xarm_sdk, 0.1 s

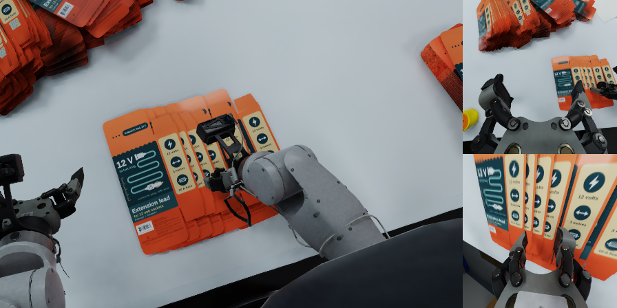R 408 19 29, 30 39 -87, 18 -92 -35, 55. L 446 303 253, 79 -6 -61, -8 -100 0, 120. Camera 196 61 1063, 24 -8 -97, -31 -95 0
right.set_servo_cartesian([408.3, 19.3, 28.7, -157.9, -20.1, 3.4])
right.set_gripper_position(387)
left.set_servo_cartesian([445.9, 302.8, 252.6, 179.9, -52.4, -4.5])
left.set_gripper_position(843)

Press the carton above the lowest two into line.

right.set_servo_cartesian([408.3, 20.9, 29.6, -157.8, -20.1, 3.3])
right.set_gripper_position(386)
left.set_servo_cartesian([445.9, 302.9, 252.5, 179.9, -52.4, -4.5])
left.set_gripper_position(850)
